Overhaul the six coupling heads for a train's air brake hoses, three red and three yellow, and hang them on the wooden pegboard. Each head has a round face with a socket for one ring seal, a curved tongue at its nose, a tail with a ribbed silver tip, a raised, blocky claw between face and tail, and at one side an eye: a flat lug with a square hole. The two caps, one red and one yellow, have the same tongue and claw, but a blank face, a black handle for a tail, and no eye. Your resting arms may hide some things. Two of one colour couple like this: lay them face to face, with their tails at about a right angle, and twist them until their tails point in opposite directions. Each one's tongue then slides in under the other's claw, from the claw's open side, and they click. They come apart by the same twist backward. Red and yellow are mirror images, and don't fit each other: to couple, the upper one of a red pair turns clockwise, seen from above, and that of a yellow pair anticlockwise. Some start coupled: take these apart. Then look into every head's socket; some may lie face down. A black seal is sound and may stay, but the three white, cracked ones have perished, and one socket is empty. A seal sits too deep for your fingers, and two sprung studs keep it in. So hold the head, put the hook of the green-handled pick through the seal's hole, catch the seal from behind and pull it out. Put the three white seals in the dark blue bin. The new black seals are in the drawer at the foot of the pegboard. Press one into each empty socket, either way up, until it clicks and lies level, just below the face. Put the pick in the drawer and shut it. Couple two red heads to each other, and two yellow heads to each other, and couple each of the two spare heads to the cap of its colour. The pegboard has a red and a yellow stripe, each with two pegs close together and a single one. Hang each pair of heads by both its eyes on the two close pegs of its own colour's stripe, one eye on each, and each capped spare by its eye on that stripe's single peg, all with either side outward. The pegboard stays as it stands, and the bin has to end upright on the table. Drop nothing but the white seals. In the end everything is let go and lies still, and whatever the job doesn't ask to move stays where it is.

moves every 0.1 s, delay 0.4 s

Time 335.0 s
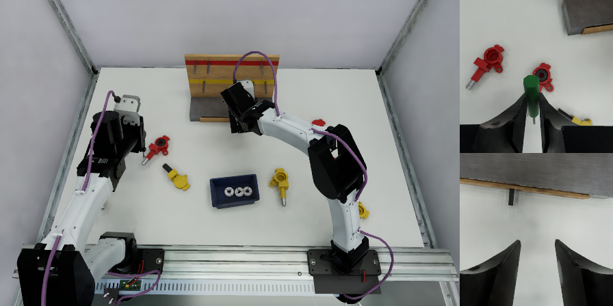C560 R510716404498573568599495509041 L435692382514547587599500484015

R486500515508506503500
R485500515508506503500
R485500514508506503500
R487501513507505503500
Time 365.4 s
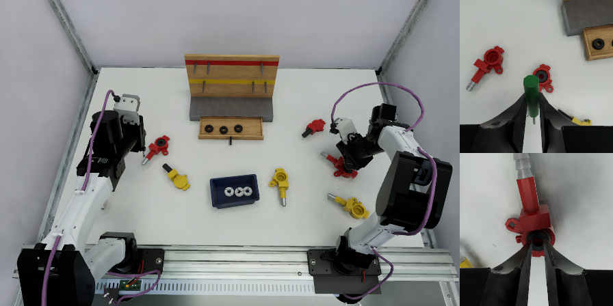C560 R594725369476593526573499569014 L435691382514547587599500484015

R507487504491486485500
R508487504493489488500
R508485504498493492500
R507485506500496495500
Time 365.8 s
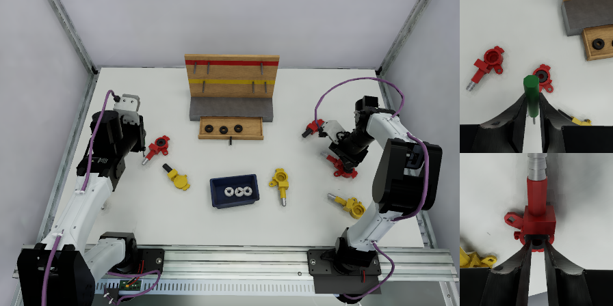C560 R594727369488599508560501580014 L435691382514547587599500484015

R505485508502497497500
R504485509503498498500
R503486511504498499500
R503486511504498499500
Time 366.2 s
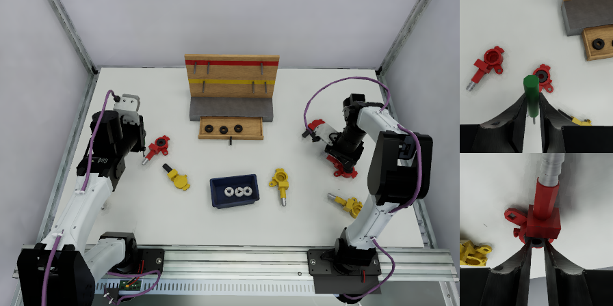C560 R595727368498600497551504586014 L435691382514547587599500484015

R502488510504499499500
R501491506503499499500
R501495501
R500496500
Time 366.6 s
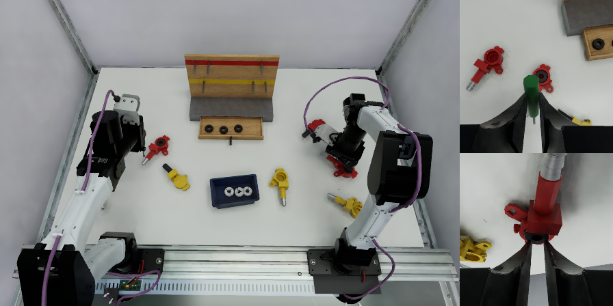C560 R596726369499600497550503586014 L435691382514547587599500484015

R500496501
R500496501
R500497501
R500497501
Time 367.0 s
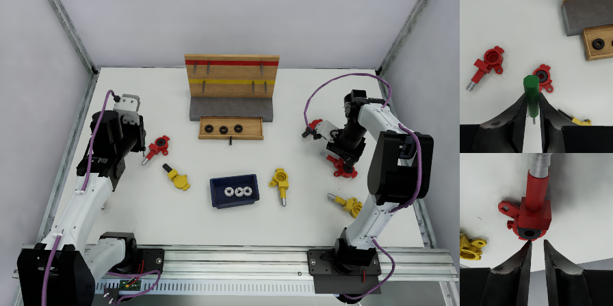C560 R596724370499600498549502587014 L435691382514547587599500484015

hold
hold
hold
hold
hold
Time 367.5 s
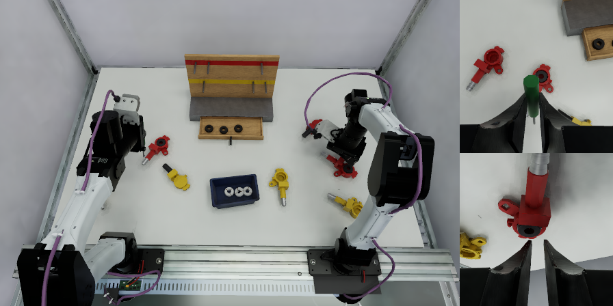C560 R596723370500600500549500587014 L435691382514547587599500484015

hold
R499503498
R498504497
R497508495
R496512493
R496515492
R497514493
R498512497
R499510499
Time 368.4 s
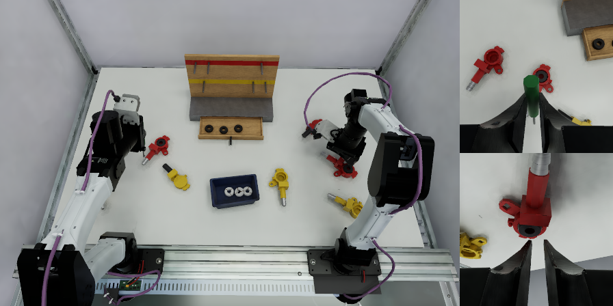C560 R595724370500600499549501587014 L435691382514547587599500484015

R499510500
R499511499
R499514498
R499516497
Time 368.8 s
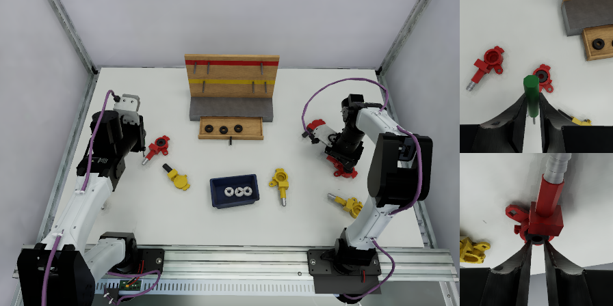C560 R595727368500600499548502588014 L435691382514547587599500484015

R499518497
R499520497
R499518497
R499518497
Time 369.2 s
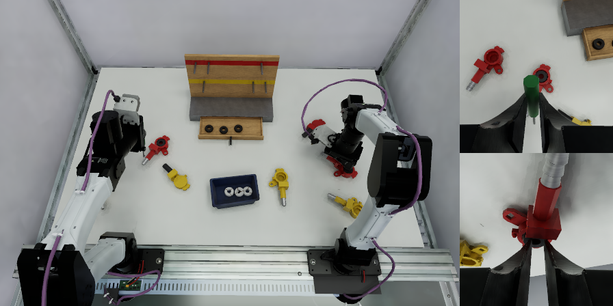C560 R595728369500600500548500588014 L435691382514547587599500484015

R499517497
R499517497
R499517497
R499517497
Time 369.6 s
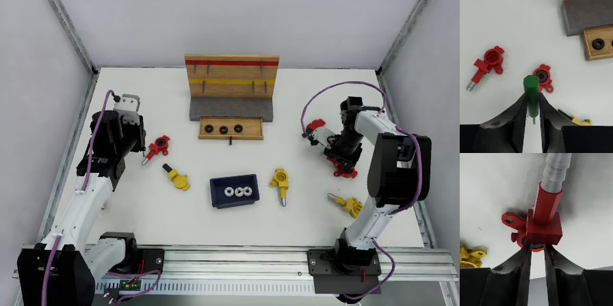C560 R595729369501600501548499588014 L435691382514547587599500484015

R499512497
R499506497
R499498497
R499489497
R500484497
R500479498
R500481500
R500484501
R500488501
R500490501
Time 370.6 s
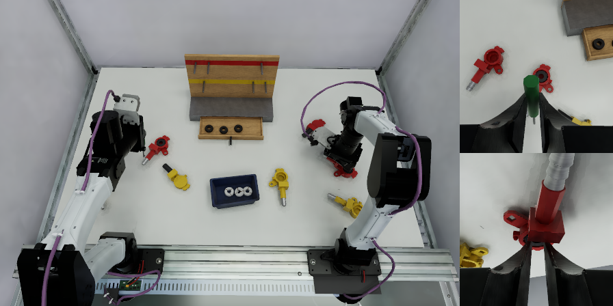C560 R595728368501600498548501588014 L435691382514547587599500484015

R500491503
R500492503
R499494502
R499498500
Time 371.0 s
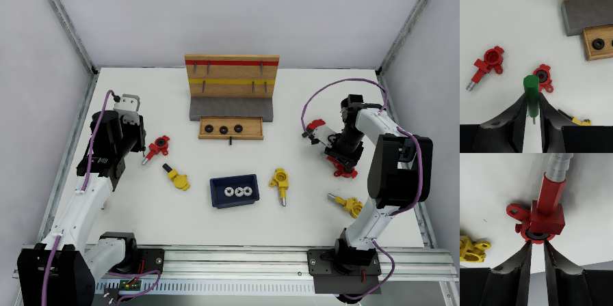C560 R595726368501600498548501588014 L435691382514547587599500484015

hold
hold
hold
hold
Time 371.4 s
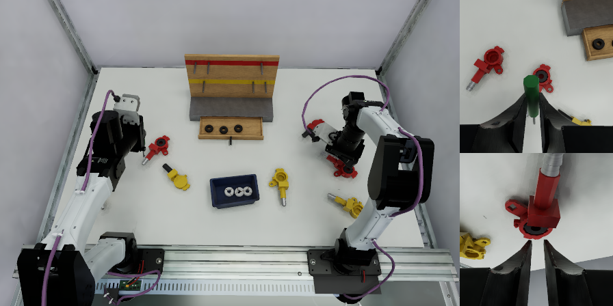C560 R595723368501600500549500587014 L435691382514547587599500484015

hold
R493495503502503501530
R486490507503505502530
R470476514507510504522
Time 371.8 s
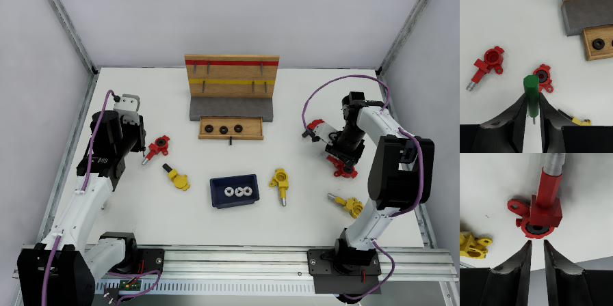C560 R594723368500600499549501587014 L435691382514547587599500484015

R456465521511514506500
R445458525513518508500
R441457525514522509500
R447465521511522509500
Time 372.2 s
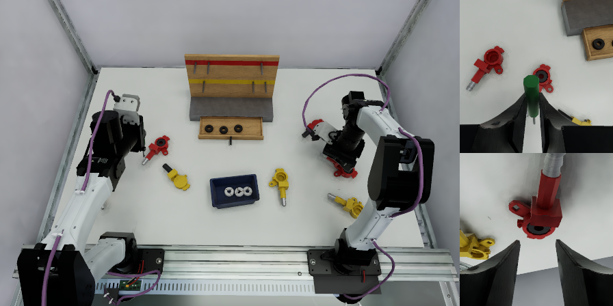C560 R592722369499600501553500585044 L435691382514547587599500484015

R453474517509521508500
R459479515508520507500
R473487511506515505500
R472489514507515505500
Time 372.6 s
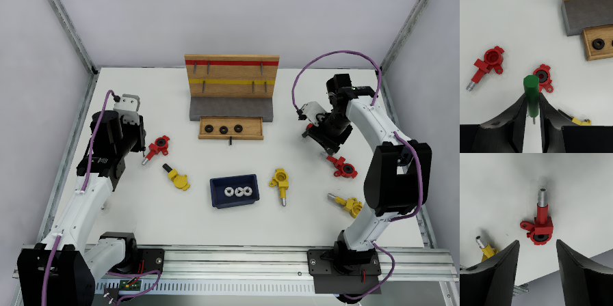C560 R575708378493598518565491576044 L435691382514547587599500484015

R469490518508516505500
R464487524511516505500
R458489530513517505500
R459495532513518505500
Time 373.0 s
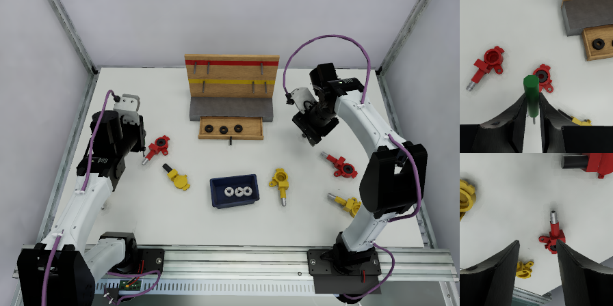C560 R564703381490597524576492565044 L435691382514547587599500484015

R462501532512519504500
R462507533513519504500
R460509535514520504500
R462508535514519504500
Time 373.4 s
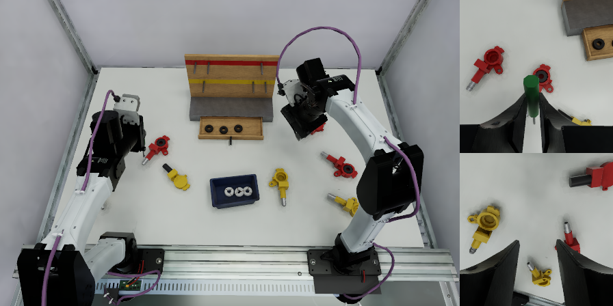C560 R552698384487593533584492554044 L435691382514547587599500484015

R461511537515519504500
R461513538515520505500
R461514538516520505500
R460516538516520505500
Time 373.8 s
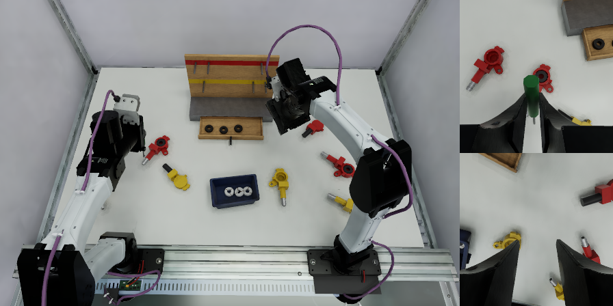C560 R539700389488590542591493541044 L435691382514547587599500484015

R460517538517520505500
R459518539517520505500
R471512533515516504500
R473513532515515504500
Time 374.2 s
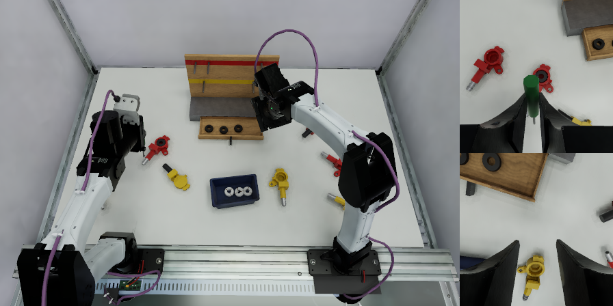C560 R528704394491586550596494527044 L435691382514547587599500484015

R476512531515515504500
R475514532514514504500
R475516528513513503500
R481515525511510502500
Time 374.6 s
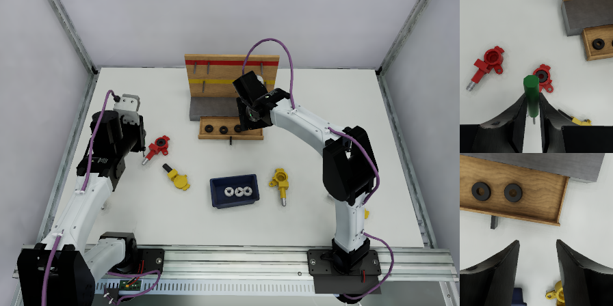C560 R517710399495581558599496514044 L435691382514547587599500484015

R488513523510509501500
R492510523509507501500
R494509521509506500500
R494510519508505500500
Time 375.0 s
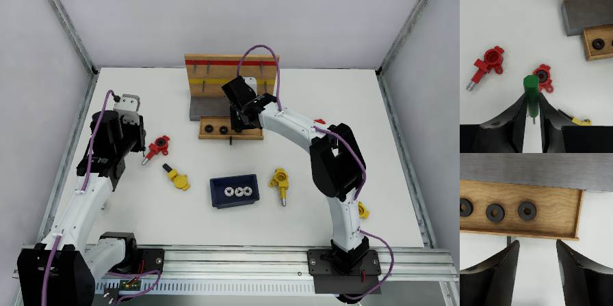C560 R511715403498578563600499504044 L435691382514547587599500484015

R495508517508504499500
R496509517507504499500
R497511516506503499500
R497511515506503499500
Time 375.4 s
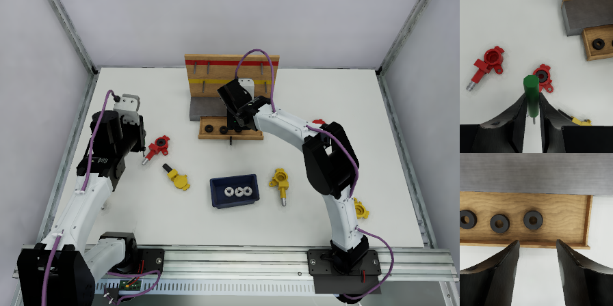C560 R509717406499576565600500501044 L435691382514547587599500484015

R497509514506503499500
R498507513506503499500
R499506512506503498500
R500506512505503498500
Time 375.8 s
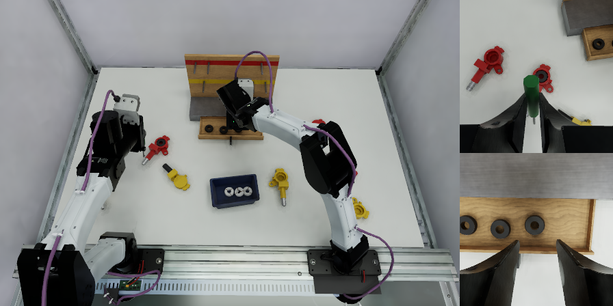C560 R509719407500575566600500500044 L435691382514547587599500484015

R500506511505503498500
R500507511505503498500
R499505510504502498500
R499502507503502499500
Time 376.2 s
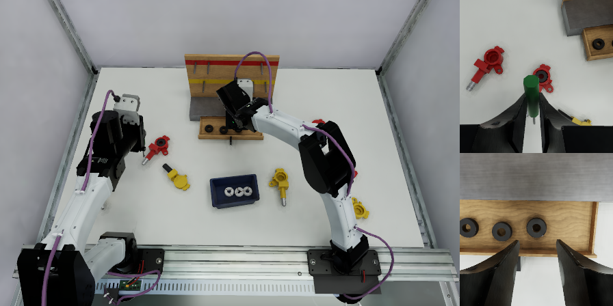C560 R508719408499575567600501500044 L435691382514547587599500484015

R499498504
R498495502
R498496501
R499497500
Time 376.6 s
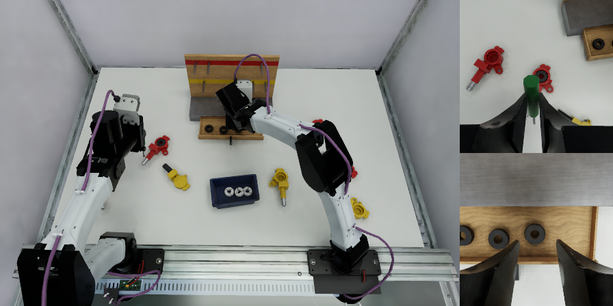C560 R509722410502573568600499498044 L435691382514547587599500484015

hold
hold
hold
hold
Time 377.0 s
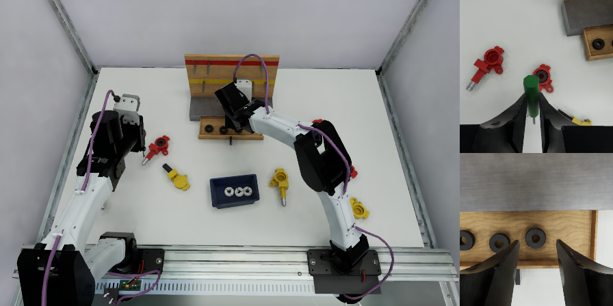C560 R508721411503572570600499497044 L435691382514547587599500484015

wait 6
R500502499
R499505500
R499509501
R498512502
R498514502
R498517502
R498519502
R499518502
R499519501
R500520500
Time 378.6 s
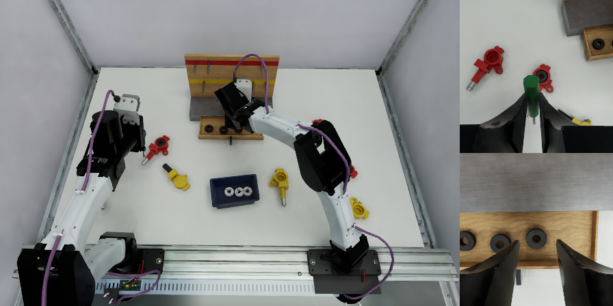C560 R508722411503572570600499497044 L435691382514547587599500484015

R500520499
R501521498
R502520497
R502519497
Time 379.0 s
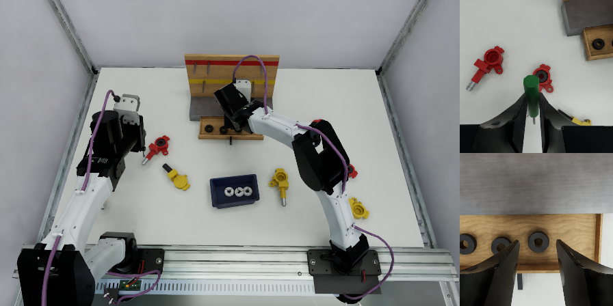C560 R507723412502571571600500497044 L435691382514547587599500484015

R503519496
R503519496
R503519496
R503517496
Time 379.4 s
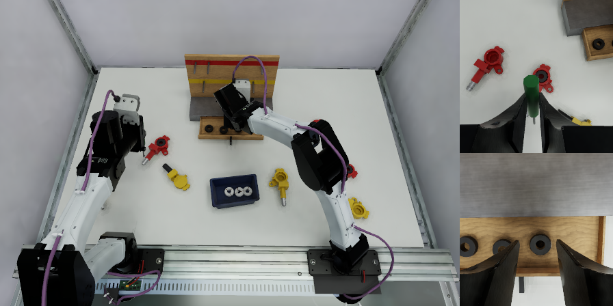C560 R507723412502570571600501497044 L435691382514547587599500484015

R501511498
R500503500
R499498501
R499497501
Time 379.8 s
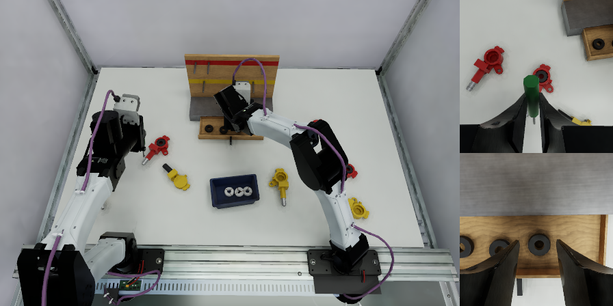C560 R508727412503572570600499497044 L435691382514547587599500484015

R499498500
R500498500
R500498500
R500498500
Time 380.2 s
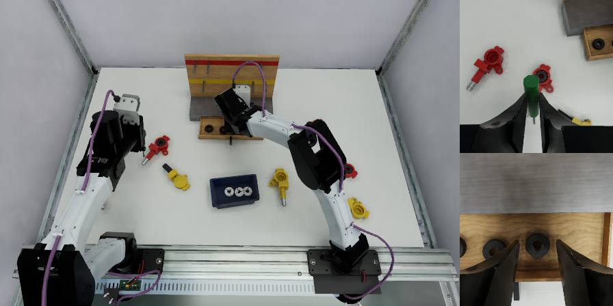C560 R507728411503572569600499497044 L435691382514547587599500484015

R500498500
R500498500
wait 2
R500498500501499500460
R500498500501499500460
R500498500500500500470
R500498500500500500472
R500498500500500500472
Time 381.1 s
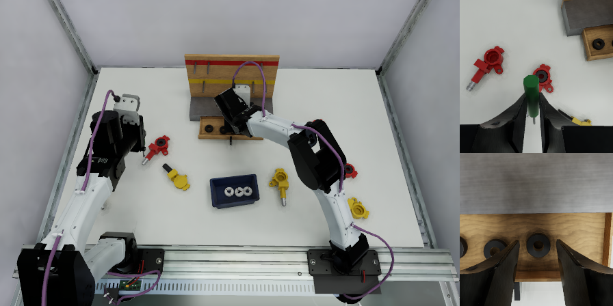C560 R507728411502572569600499497038 L435691382514547587599500484015

R500498500500500500472
R500492498
R500487497
R504475491
R507464486500499500490
R517460478501497500490
R525463472501496501490
R529473470501495500490
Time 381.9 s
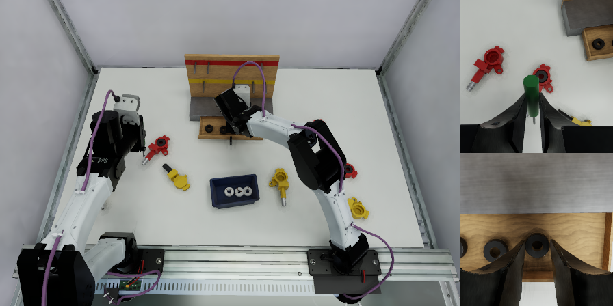C560 R508728411503572569600499497030 L435691382514547587599500484015

R529481474501494500490
R530486477502494501490
R533488478502494501490
R524487485503495502490
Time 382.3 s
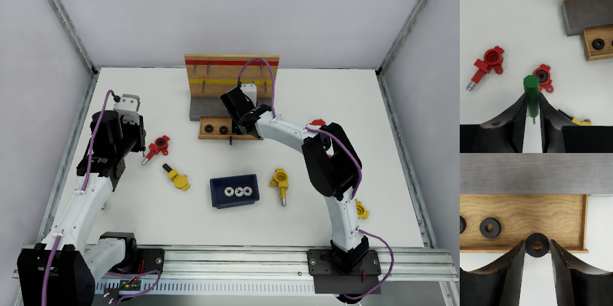C560 R513720404501573569600499499030 L435691382514547587599500484015

R522484486504494502490
R523485485504493502490
R530489478502493501490
R524489484502494501490
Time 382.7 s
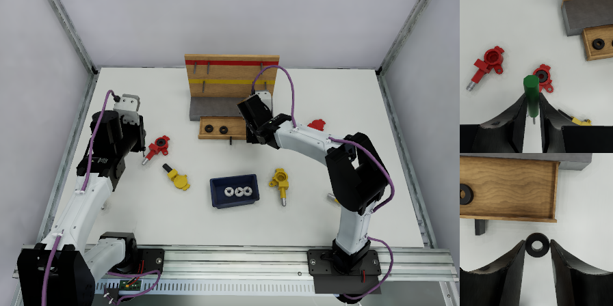C560 R525717393499574567600498504030 L435691382514547587599500484015

R522489485503494501490
R523491482503493501490
R530495475502493501490
R524493482502494501490
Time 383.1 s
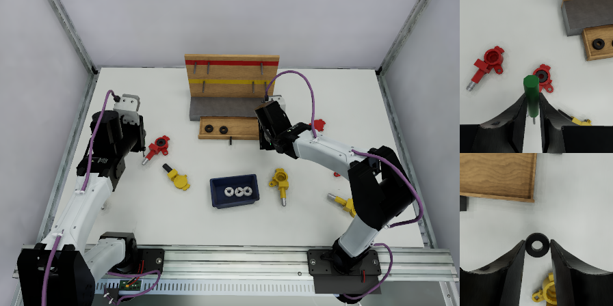C560 R533715387495574568600499508030 L435691382514547587599500484015

R523492484502493501490
R523495482501492500490
R531500474500492499490
R524499479500493499490
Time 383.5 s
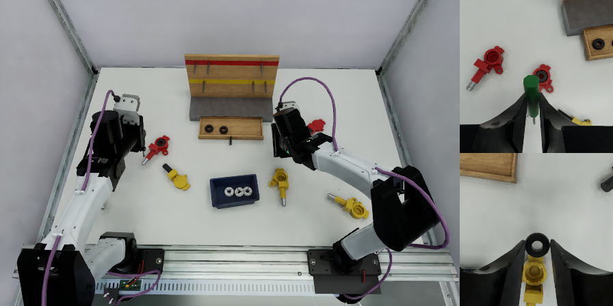C560 R543712378491572568599500513030 L435691382514547587599500484015

R524499477500492499490
R525502475498492499490
R532507469497492499490
R525506474497493499490
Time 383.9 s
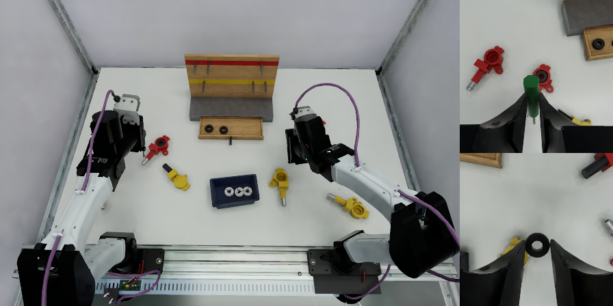C560 R552710372488570570599501517030 L435691382514547587599500484015

R522506474497491499490
R523508472496490499490
R529510467496489499490
R522508472496491499490
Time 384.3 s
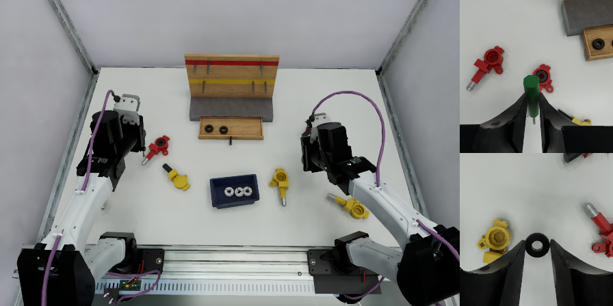C560 R562709366486569571598501519030 L435691382514547587599500484015

R519508472496489499490
R518511470495487500490
R526513465495488500490
R518511471496489500490
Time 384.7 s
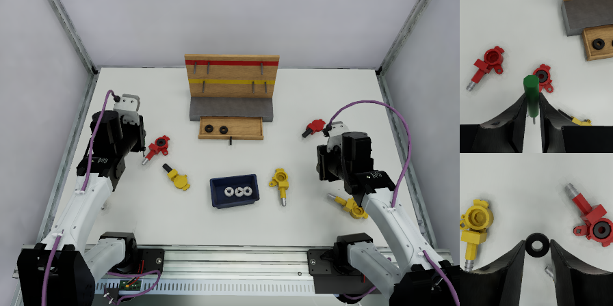C560 R572709359485569571598500521030 L435691382514547587599500484015

R513510471497486501490
R512511470496484502490
R520511466497485503490
R512508472497486503490
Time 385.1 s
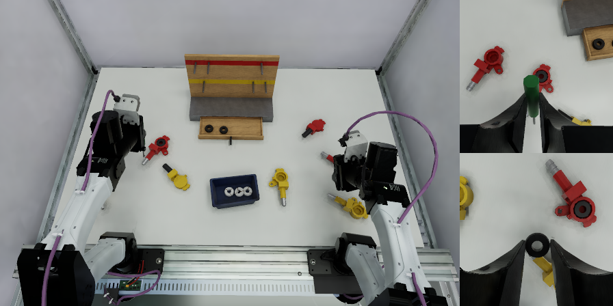C560 R583709351485570570597498523030 L435691382514547587599500484015

R505505477499484504490
R501501483501483504490
R506497486503486503490
R507495489504488502490
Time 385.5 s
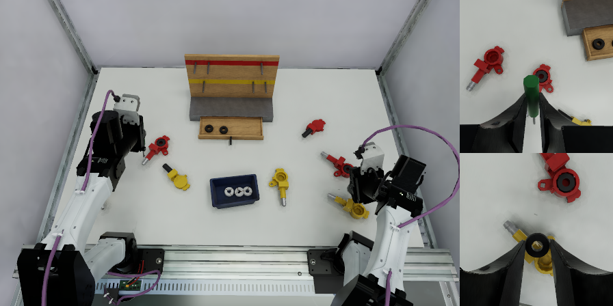C560 R591712343484572568596497526030 L435691382514547587599500484015

R503493493505488502490
R499495496505490503490
R497497500505492503490
R495498501504494503490
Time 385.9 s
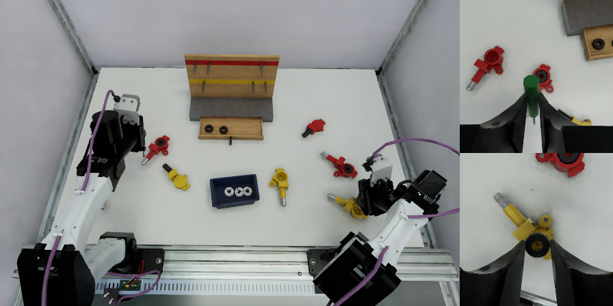C560 R596716336477575563594500534030 L435691382514547587599500484015

R495500502504495504490
R494500502503497505490
R493503502503498506490
R492504502503498506490
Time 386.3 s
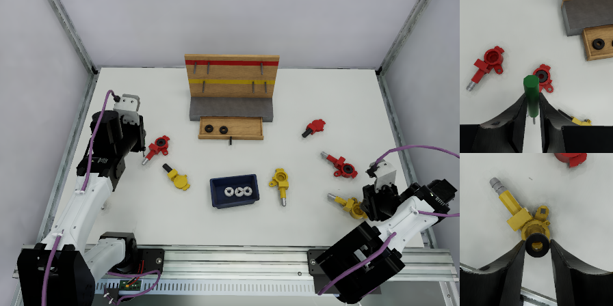C560 R598717334475574562592498539030 L435691382514547587599500484015

R492504502503498506490
R491503502502498506490
R491501503502499506490
R491500503502499506490
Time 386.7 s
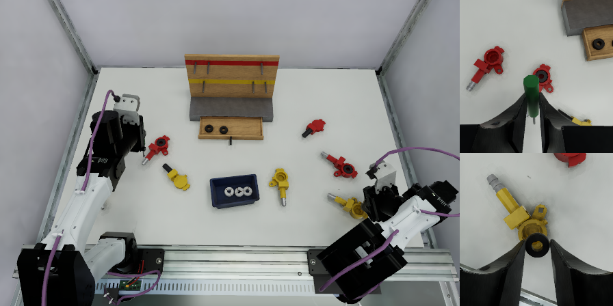C560 R599718334474574562591497542030 L435691382514547587599500484015

R491500502502499507490
R491500502502499507490
R491500501502499506490
R492500500501500505490
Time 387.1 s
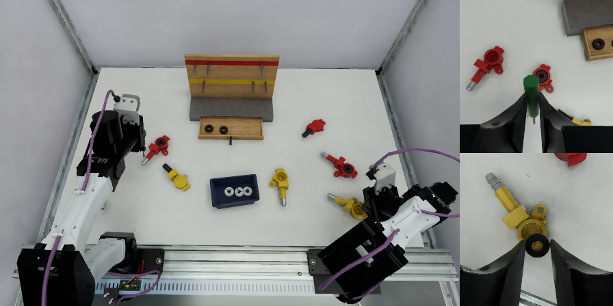C560 R599718334474574562591496542030 L435691382514547587599500484015

R494499500500500503490
R497499499
hold
hold
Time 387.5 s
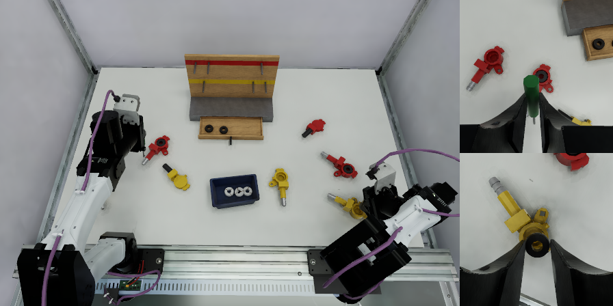C560 R597719334471572563590499543030 L435691382514547587599500484015

hold
hold
hold
hold
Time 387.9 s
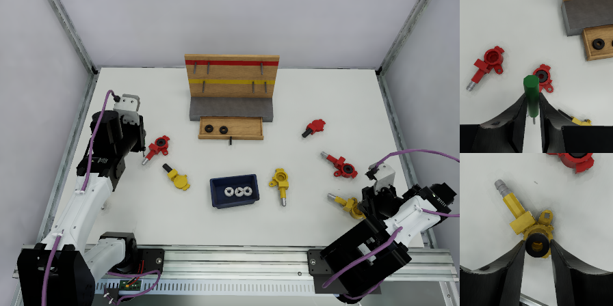C560 R596718334469571563590501543030 L435691382514547587599500484015

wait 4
R502502501
R502504501
R502508502
R502511502
R501513501
R500514500
R500514500
R500512500
